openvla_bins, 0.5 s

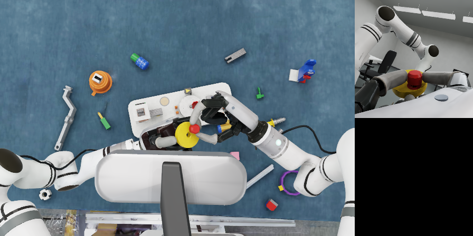R 38 23 753, -81 41 -43, -36 -91 -19, 19, tips -1 96 121, -16 114 150, -14 79 81, -30 80 71, -46 83 61. L 14 33 772, 40 -21 -89, 80 -41 45, 52, tips 2 84 132, 19 131 150, 18 80 82, 34 81 71, 54 79 71. Camera 1120, 0 -15 -99

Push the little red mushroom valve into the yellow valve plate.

130 128 126 128 137 141 0 128 128 128 128 128 128 128 128 128 128 128 128 128 128 128 128 128 128 128 129 128 16 128 128 128 128 128 128 128 128 128 128 128 128 128 128 128
